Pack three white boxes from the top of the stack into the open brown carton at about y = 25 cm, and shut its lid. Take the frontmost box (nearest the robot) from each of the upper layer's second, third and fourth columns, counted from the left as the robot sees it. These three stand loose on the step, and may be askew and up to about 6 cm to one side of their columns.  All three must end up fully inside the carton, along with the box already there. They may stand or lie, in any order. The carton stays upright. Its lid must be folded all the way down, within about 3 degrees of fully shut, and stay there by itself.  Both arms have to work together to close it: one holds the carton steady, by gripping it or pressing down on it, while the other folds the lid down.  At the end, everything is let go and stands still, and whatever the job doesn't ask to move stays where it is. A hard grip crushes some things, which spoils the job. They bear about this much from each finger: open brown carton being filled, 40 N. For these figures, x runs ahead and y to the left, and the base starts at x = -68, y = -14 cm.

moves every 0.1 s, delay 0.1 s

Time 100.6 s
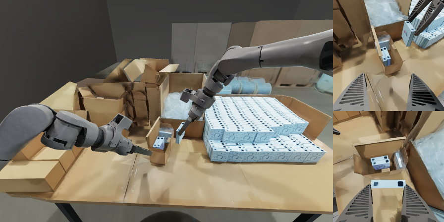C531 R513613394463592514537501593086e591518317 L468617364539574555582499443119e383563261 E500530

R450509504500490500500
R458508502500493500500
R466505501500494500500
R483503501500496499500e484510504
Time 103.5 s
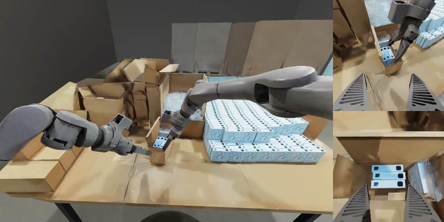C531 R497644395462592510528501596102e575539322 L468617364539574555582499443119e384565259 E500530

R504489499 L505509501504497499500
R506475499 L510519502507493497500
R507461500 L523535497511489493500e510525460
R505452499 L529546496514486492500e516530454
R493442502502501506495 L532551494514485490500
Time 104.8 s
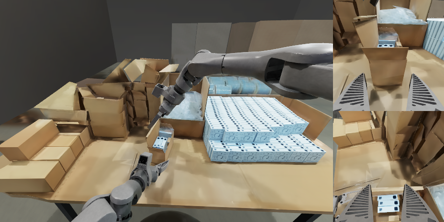C531 R475609402448584516531501595084e572530323 L486651378525546586596499473119e405592247 E500530

R479527501500499500494 L503502513
R487528501500500500494 L502499506
R493516500499500500494 L502499502500500500495
R498507499500500500494e495508499 L501500501500500500495
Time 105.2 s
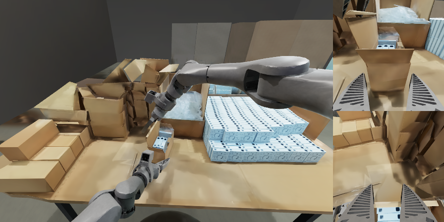C531 R469618402448584516531501595074e564535324 L487652381525545586596499473117e407593249 E500530

L500500501500500500494
R500501498 L500500500500500500494
R500500500 L500500500500500500494
L500500500500500500494
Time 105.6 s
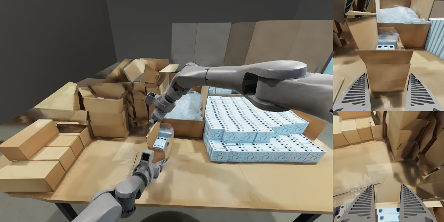C531 R469619402448584516531501595071e564537323 L487652381525545586596499473108e407593250 E500530

L500500500500500500494
L500500500500500500494
L500500500500500500494
L500500500500500500495
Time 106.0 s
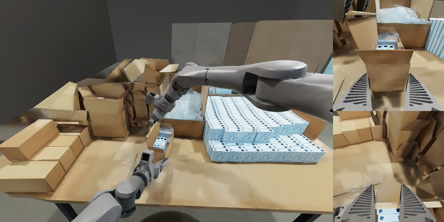C531 R469619402448584516531501595071e564537323 L487652381525545586596499473102e407593250 E500530

L500500500500500500495
R511501497 L500500500500500500507
R521503494
R530501493
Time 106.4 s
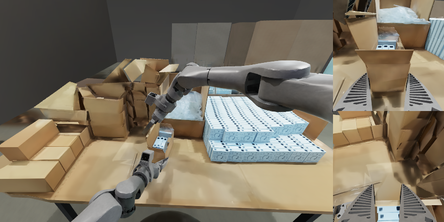C531 R474619400448584516530500595071e570537323 L487652381525545586596499473102e407593250 E500530

R533499492
R534503493
R533509493
R530516493
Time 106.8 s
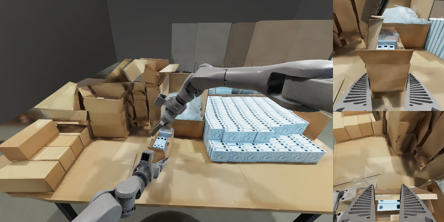C531 R485620398448584516531501595071e581537321 L487652381525545586596499473102e407593250 E500530

R527522494
R521525495e513516492
R515526496e508517494
R508522494
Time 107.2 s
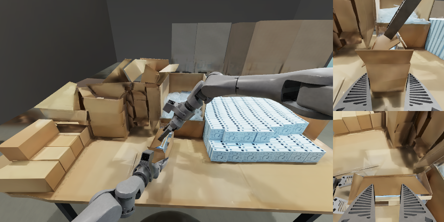C531 R493629396448584517531500595071e588541318 L487652381525545586596499473102e407593250 E500530

R505517496
R503511497
R502506499
R502503499
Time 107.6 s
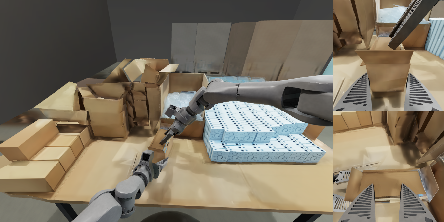C531 R494632395447583516531501595071e589543317 L487652381525545586596499473102e407593250 E500530

R501503499
R501503499
R501503499
hold
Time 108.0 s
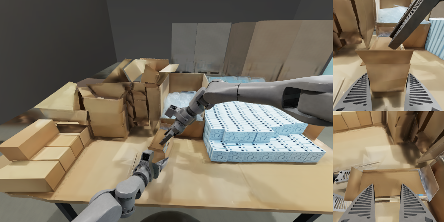C531 R494633395448584516531501595071e589544317 L487652381525545586596499473102e407593250 E500530

hold
R500503500
R500504500
R500504499
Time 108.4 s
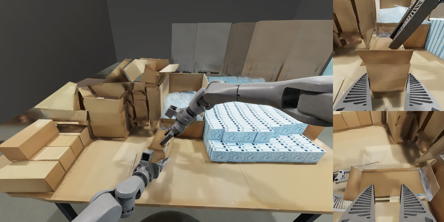C531 R494634395448584516531501595071e589544317 L487652381525545586596499473102e407593250 E500530

R500504499
R500500500
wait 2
R501499499
R501498499
R501498499
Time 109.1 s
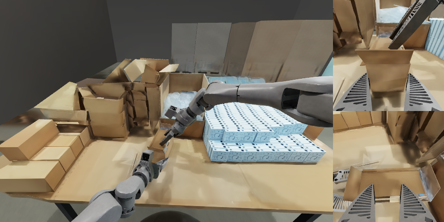C531 R494634395448584516531501595071e589544317 L487652381525545586596499473102e407593250 E500530

hold
R501493500
R501487500
R501479500 L500500500500500500518
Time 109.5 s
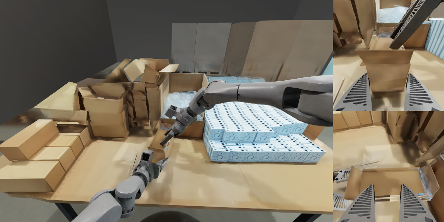C531 R495632395448584516531501595071e590542317 L487652381525545586596499473102e407593250 E500530

R501473500 L500500500500500500518
R506469499500500501510 L500500500500500500512
R512469497500500501510
R519470496500500501521 L498491489
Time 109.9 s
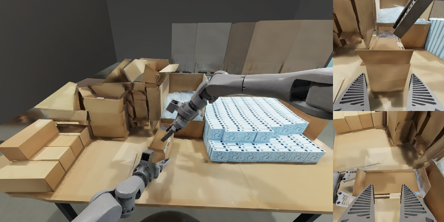C531 R498623394448584516530501595079e593538316 L487652381525545586596499473118e406592248 E500530

R522472496500500501516 L495482479
R521476497500501501519 L491473464
R519480497501501500512 L489468454
R513485496500500500511 L492475458
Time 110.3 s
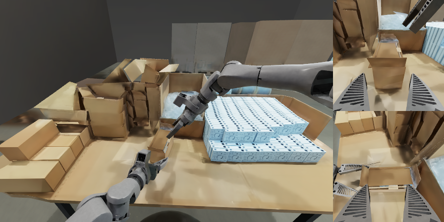C531 R506614392448584516531500595103e600533313 L483639370524544587596499474118e401588242 E500530

R509488497500500501507e508500495 L495484467
R505493499e504503497 L497494482
R502498499 L500500492
L500502498
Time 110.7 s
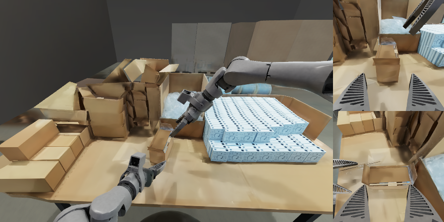C531 R509612391448584516531501595109e602533311 L482635362525545586596499473118e396583235 E500530

R499497500
R499497500
R499498500
hold
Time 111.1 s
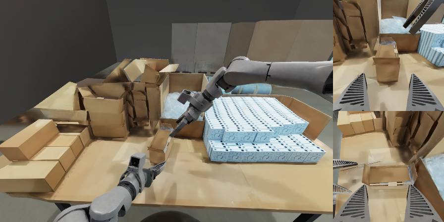C531 R508611391447583516531501595109e602533311 L482635362525545586596499473118e396583235 E500530

hold
hold
hold
hold
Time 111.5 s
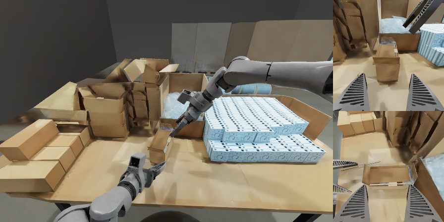C531 R508611391447583517531501595109e602533311 L482635362525545586596499473118e396583235 E500530

hold
hold
hold
hold
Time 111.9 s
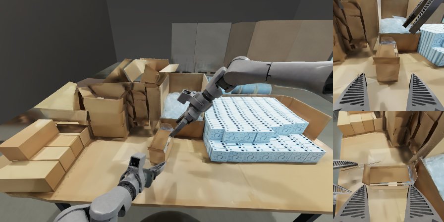C531 R508611391447583516531501595109e602533311 L482635362525545586596499473118e396583235 E500530

hold
hold
hold
hold
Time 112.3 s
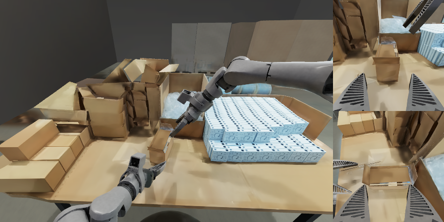C531 R508611391447583516531501595109e602533311 L482635362525545586596499473118e396583235 E500530

done
